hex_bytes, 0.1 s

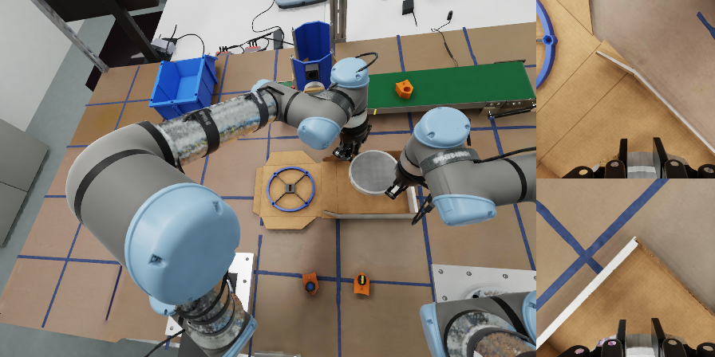R 198 754 291, -4 100 5, -74 0 -67, 24. L 90 753 411, 4 100 -5, 74 0 68, 25. Camera 859, -20 89 42, 98 22 0

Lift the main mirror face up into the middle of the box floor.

80E804812800800800B9D7F97FA80E806818806B8B
